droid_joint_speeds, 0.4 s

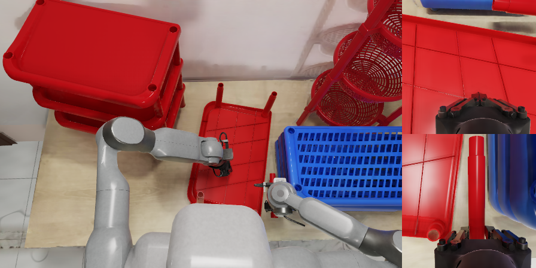R joints 4 6 -66 135 143 -30 75, 225 -313 62, 0 -13 -99, 1 -99 13, 29. L joints -34 -84 100 -90 -90 29 3, 393 -139 36, 3 -40 -92, -100 -9 0, 0. Camera 35 -9 1326, 38 1 -93, 4 -100 1

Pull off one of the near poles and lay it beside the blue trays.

[0.55, 0.56, -0.68, -0.17, 0.23, 0.44, 0.47, 1.00, 0.00, 0.00, 0.00, 0.00, 0.00, 0.00, 0.00, 0.99]
